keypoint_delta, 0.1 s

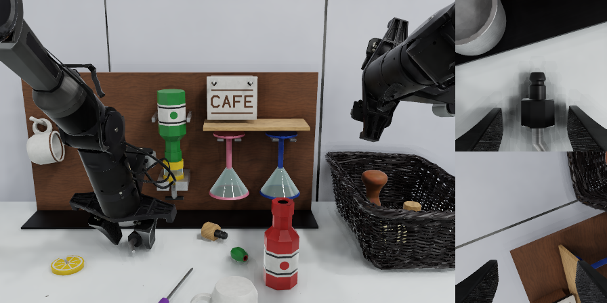R 202 104 682, -6 33 94, -26 90 -34, 63. L -149 338 675, 10 91 41, 96 1 -26, 50. Camera 355, 0 28 96, 100 0 0

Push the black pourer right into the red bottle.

R500500500501496501499504499 L500499501463501509537502489
